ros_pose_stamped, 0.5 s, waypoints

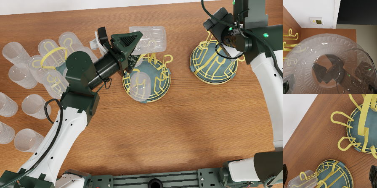R 409 -214 294, 61 4 -79, -61 -62 -50, 92. L 368 29 336, 59 -81 0, 0 0 100, 77. Camera 15 32 903, 34 0 -94, -6 -100 -2
right_pose: {position: {x: 0.4095, y: -0.2142, z: 0.2939}, orientation: {x: -0.855, y: 0.406, z: -0.282, w: 0.157}}
right_gripper: {position: 0.0925}
left_pose: {position: {x: 0.3676, y: 0.0290, z: 0.3359}, orientation: {x: 0.672, y: 0.218, z: 0.216, w: 0.674}}
left_gripper: {position: 0.0768}

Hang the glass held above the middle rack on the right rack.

right_pose: {position: {x: 0.3603, y: -0.1442, z: 0.3270}, orientation: {x: -0.795, y: 0.304, z: -0.245, w: 0.465}}
right_gripper: {position: 0.0934}
left_pose: {position: {x: 0.3675, y: 0.0289, z: 0.3357}, orientation: {x: 0.672, y: 0.218, z: 0.217, w: 0.674}}
left_gripper: {position: 0.0357}
